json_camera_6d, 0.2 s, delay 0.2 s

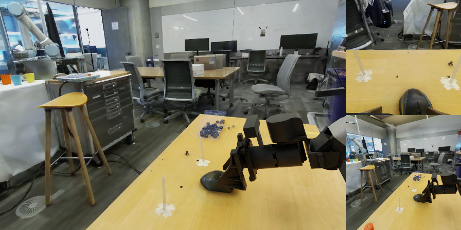R 143 168 572, -84 21 50, 43 -31 85, 74. Camera 406, -4 -95 -32
{"arm": {"position": [0.143, 0.168, 0.572], "rotation": [-0.332, -0.928, -0.171, 0.429, -0.310, 0.849], "gripper": 0.074}}

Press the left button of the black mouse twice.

{"arm": {"position": [0.156, 0.189, 0.573], "rotation": [-0.413, -0.902, -0.122, 0.429, -0.311, 0.848], "gripper": 0.074}}
